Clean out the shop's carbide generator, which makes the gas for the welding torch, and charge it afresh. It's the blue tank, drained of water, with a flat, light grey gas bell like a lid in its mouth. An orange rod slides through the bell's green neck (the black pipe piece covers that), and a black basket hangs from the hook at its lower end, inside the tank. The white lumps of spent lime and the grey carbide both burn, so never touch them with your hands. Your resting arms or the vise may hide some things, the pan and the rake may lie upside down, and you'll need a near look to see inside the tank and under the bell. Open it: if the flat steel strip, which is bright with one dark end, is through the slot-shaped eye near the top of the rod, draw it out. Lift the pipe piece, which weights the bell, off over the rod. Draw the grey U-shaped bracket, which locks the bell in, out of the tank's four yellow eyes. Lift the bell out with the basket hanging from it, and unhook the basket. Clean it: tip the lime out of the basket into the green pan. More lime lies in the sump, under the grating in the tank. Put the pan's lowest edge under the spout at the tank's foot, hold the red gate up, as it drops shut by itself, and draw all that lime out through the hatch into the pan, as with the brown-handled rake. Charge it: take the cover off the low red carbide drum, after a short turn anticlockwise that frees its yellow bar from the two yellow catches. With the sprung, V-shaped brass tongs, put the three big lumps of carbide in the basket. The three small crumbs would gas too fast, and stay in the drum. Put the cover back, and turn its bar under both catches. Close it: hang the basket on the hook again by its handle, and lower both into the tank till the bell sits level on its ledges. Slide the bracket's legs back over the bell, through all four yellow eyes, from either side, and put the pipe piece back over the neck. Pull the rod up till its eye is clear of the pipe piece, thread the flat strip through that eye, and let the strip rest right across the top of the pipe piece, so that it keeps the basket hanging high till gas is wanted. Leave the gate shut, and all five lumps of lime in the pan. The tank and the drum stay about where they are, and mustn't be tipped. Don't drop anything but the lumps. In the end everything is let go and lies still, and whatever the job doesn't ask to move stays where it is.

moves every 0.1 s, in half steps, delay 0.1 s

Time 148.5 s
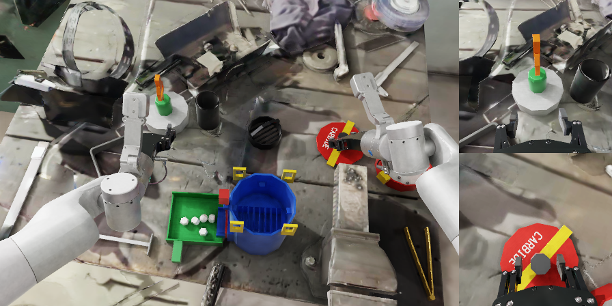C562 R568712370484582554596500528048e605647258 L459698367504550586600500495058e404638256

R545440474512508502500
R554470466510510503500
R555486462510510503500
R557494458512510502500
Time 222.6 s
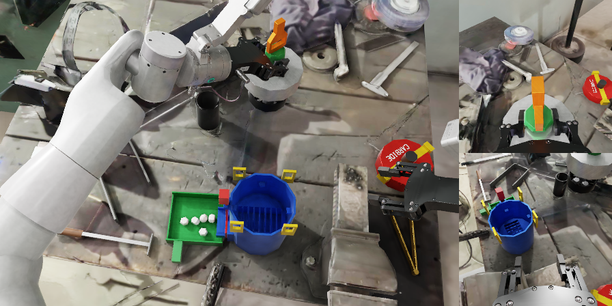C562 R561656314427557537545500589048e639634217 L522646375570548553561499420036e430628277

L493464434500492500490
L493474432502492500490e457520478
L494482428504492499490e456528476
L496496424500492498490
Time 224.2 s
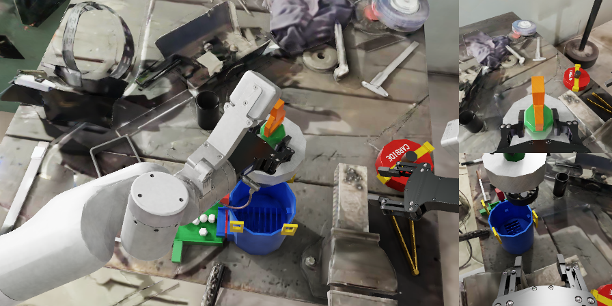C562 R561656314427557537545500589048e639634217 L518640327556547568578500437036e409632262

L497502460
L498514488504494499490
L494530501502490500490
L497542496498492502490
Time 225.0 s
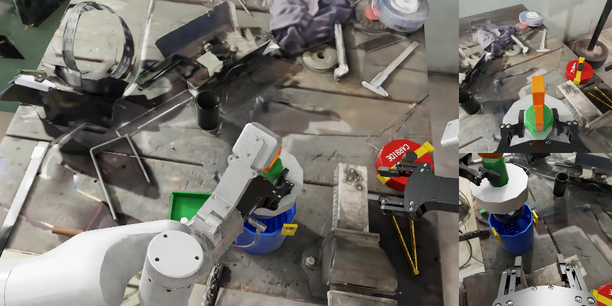C562 R561656314427557537545500589048e639634217 L517649319549547573583499444036e408634261

L498516500
L498514500500498500490
L498514500
L498514502
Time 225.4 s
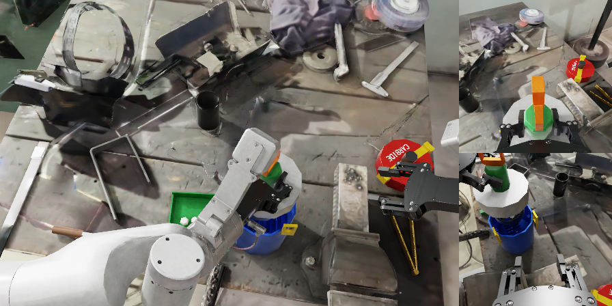C562 R561656314427557537545500589048e639634217 L517652319549548573583499445036e408636261

L500508500
hold
hold
hold
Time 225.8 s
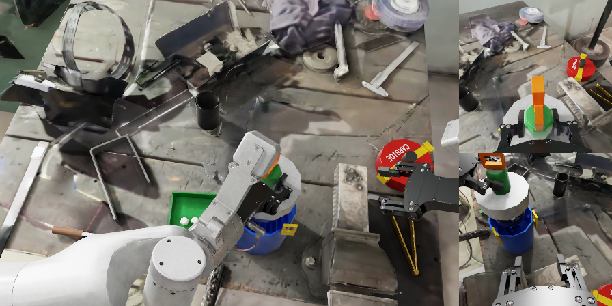C562 R561656314427557537545500589048e639634217 L517654319549548573583499445036e408636261

hold
hold
hold
hold
hold
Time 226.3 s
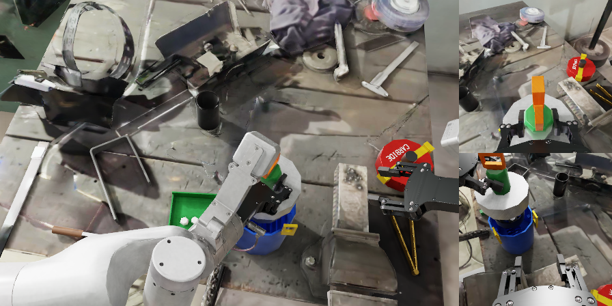C562 R561656314427557537545500589048e639634217 L517654319549548573583499445036e408636261

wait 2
L500526500500496500490
L498552500
L501562496
L501552496
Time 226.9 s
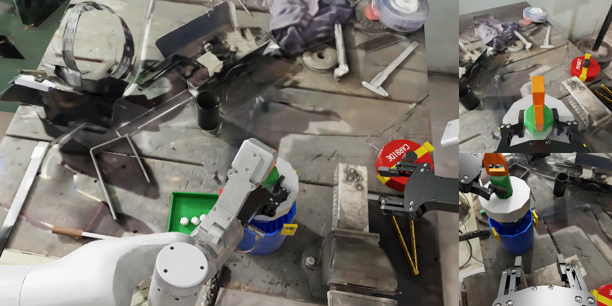C562 R561656314427557537545500589048e639634217 L517659320547547575585500447036e408639261

L502544498
L501546496
L501544496
L499542496
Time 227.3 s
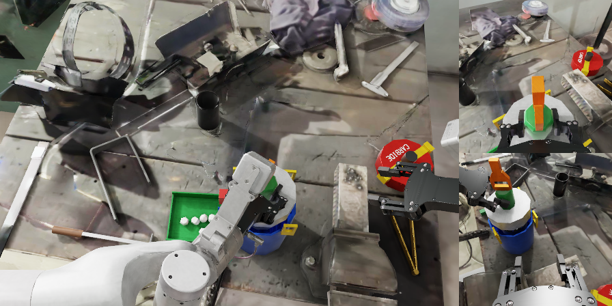C562 R561656314427557537545500589048e639634217 L517667320547547575585500447036e408642260

L500528498
L500526498498494502490
L502524498500490500490
L503526496500492500490
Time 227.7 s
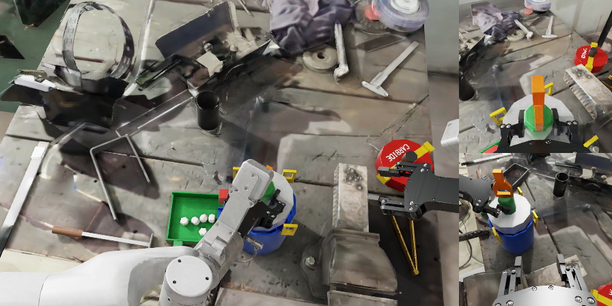C562 R561656314427557537545500589048e639634217 L517673320545547576586500449036e408644261

L502516498
L502514498498496502490
L502514498500494500490
L502520498498494500490
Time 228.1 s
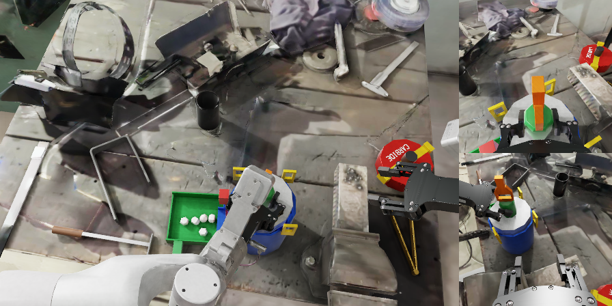C562 R561656314427557537545500589048e639634217 L517676320541547578588500453036e410646263

L502520498498492502490
L502516498500494502490
L504510499
L502506500
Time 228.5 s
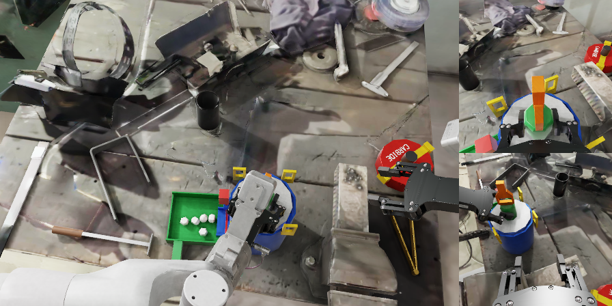C562 R561656314427557537545500589048e639634217 L517678320537547580591500458036e413648265

hold
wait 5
L502504498
L500504498
L500504498498500500523
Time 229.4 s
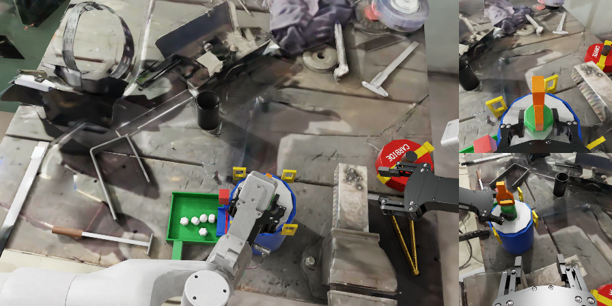C562 R561656314427557537545500589048e639634217 L517679320537547580591501457036e413648265

L500504498498500500523
L500504498498500500521
L500504498498500500506
L500506498
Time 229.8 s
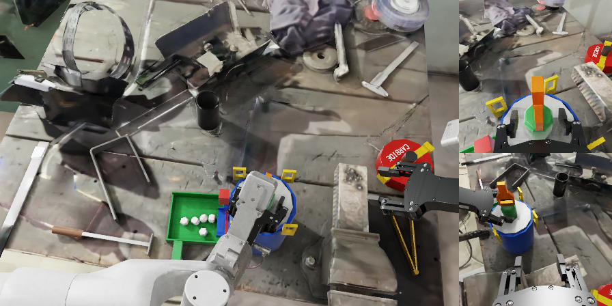C562 R561656314427557537545500589048e639634217 L517678320537546580591500458057e413648265

L500506498
L500506498
L500506498
L500506498
L500504498
L489482481489510506500
L479460463479522511500
L471434466484524512500
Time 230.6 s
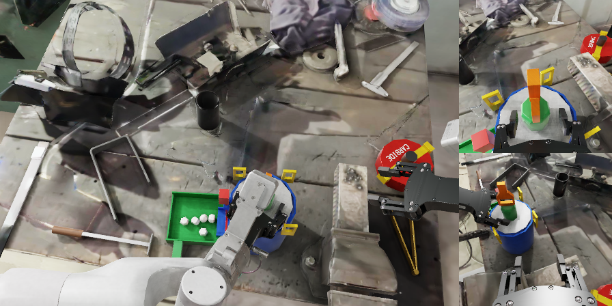C562 R561656314427557537545500589048e639634217 L516678316540554574588500452058e411645263

L471434468484522512500
L455456498489514510500
L438474531495506505500
L438492535495502505500
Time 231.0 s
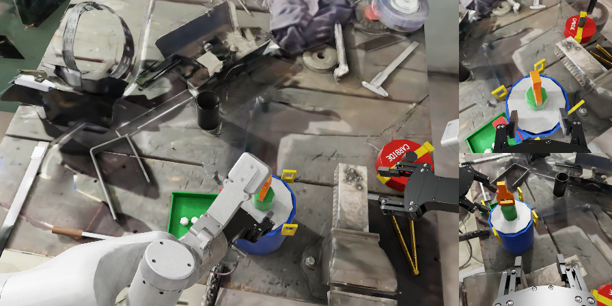C562 R561656314427557537545500589048e639634217 L509669311546566560579500439058e403637255

L441496538496500503500
L441502542496500503500
L433508545496500503500
L459506528
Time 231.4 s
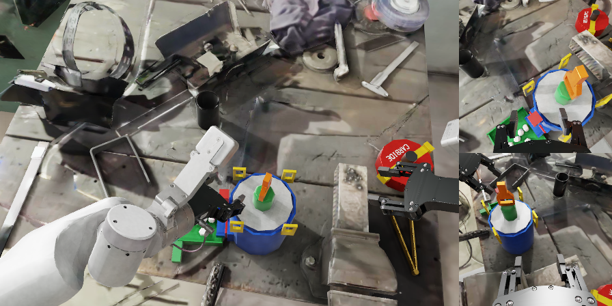C562 R561656314427557537545500589048e639634217 L498669319546568557578500437058e398637248

L457510526496496503500
L448512531
L435514541496496503500
L459510526
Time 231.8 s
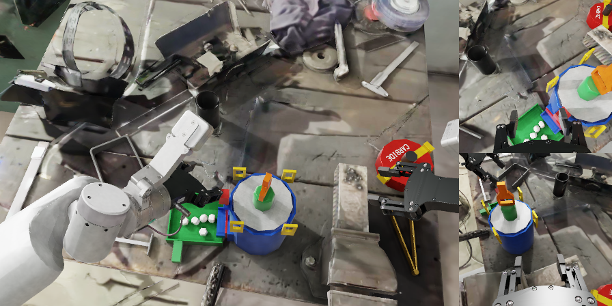C562 R561656314427557537545500589048e639634217 L488670325544570556578500438058e396638244

L459514524496496501477
L447524527496496503477
L434530533496492503484
L460520518496494501500
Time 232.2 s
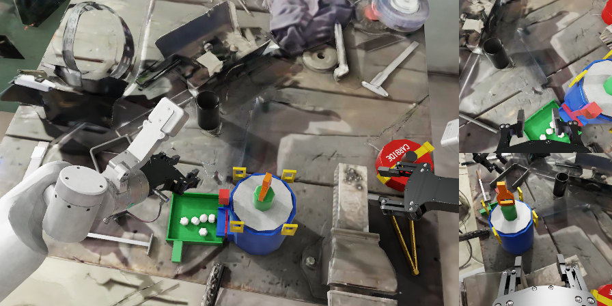C562 R561656314427557537545500589048e639634217 L479674331542572556580500439037e395638241

L460522518496494503500
L449530525496492503500
L435538529494490503500
L460524518496494501500
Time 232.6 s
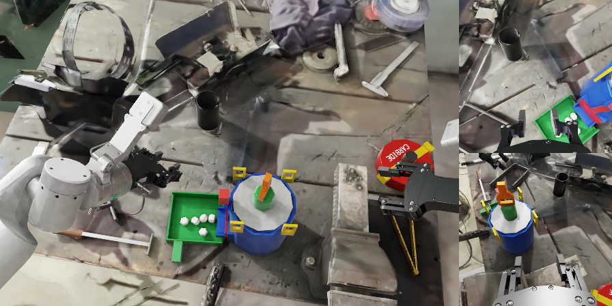C562 R561656314427557537545500589048e639634217 L470678336539573556582500443036e394639239

L460522518496492501500
L449528523496492503500
L435536529496490503500
L460524518496492501500
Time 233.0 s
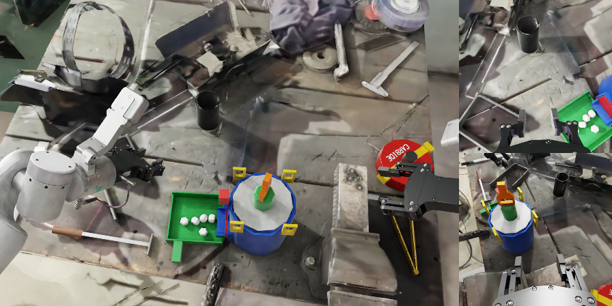C562 R561656314427557537545500589048e639634217 L460683341535575556585499447036e394639238

L460524516496492503500
L451528523496492503500
L439536528494490503500
L464524517496494503500
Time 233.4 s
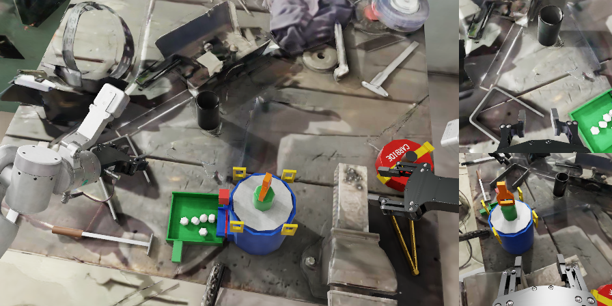C562 R561656314427557537545500589048e639634217 L450688345531577556588499452036e394640239

L464524517498494500500
L453530525496494501500
L437538529494490503500
L464522517498494502500
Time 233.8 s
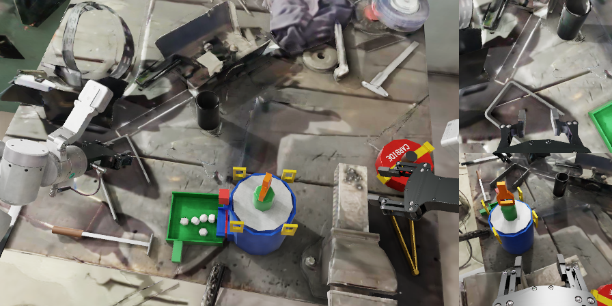C562 R561656314427557537545500589048e639634217 L441693350528578556590499457036e395640240

L464522515498494502500
L451530523496492503500
L443534526494492503500
L464524517496494501500
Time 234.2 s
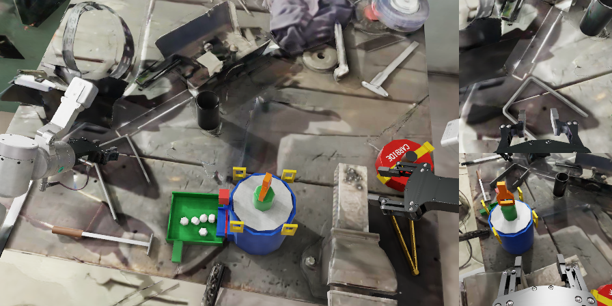C562 R561656314427557537545500589048e639634217 L432698354524580555592500461036e395641242

L472518514
L472518514498496500500
L471518512496494503500
L479516511
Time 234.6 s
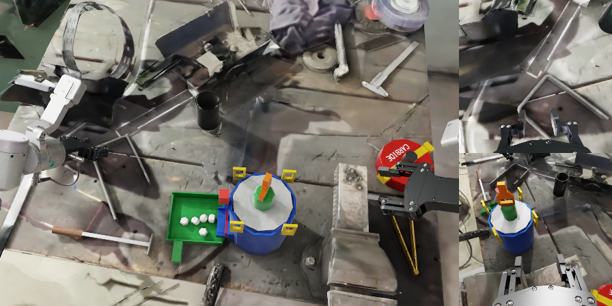C562 R561656314427557537545500589048e639634217 L426702358522581555593499464036e397641244

L483514508
L485510506498498500500
L486510504
L486510504498498502500
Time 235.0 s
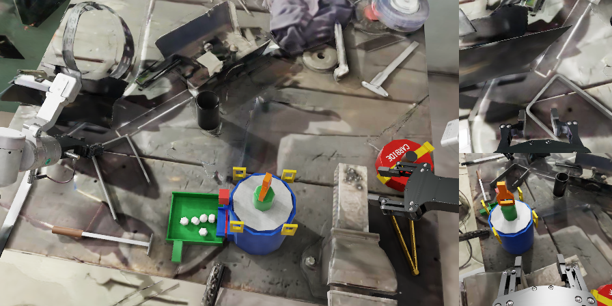C562 R561656314427557537545500589048e639634217 L422704359520581554594499466036e398642246

L487508506
L489508506500498500500
L492506503
L498504500
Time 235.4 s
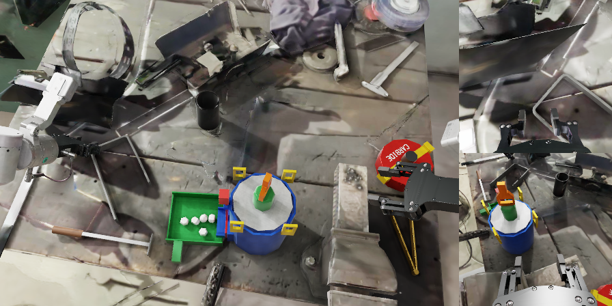C562 R561656314427557537545500589048e639634217 L420705360519582554594500467036e398642247

hold
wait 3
L501526504
L503544510
L503548508
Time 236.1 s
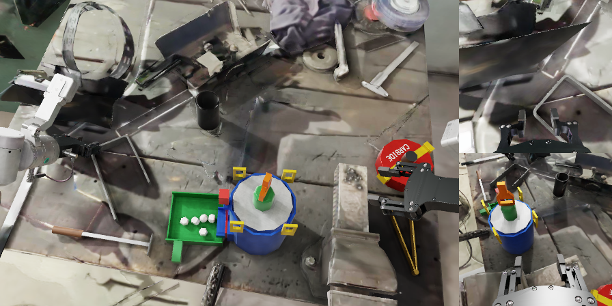C562 R561656314427557537545500589048e639634217 L420708361519581555594500467036e399643248

L503536508
L501530504
L500524502
L498520500
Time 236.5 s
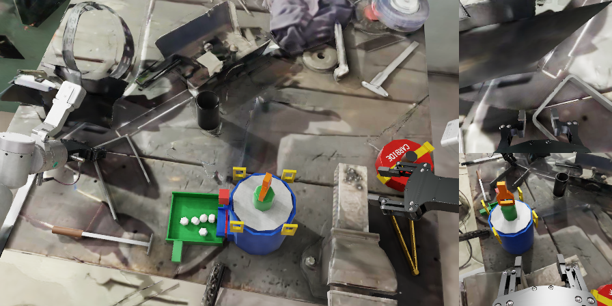C562 R561656314427557537545500589048e639634217 L421715363519582554594500467036e400645250

L500514500
L500514500
L500514500
L500516500
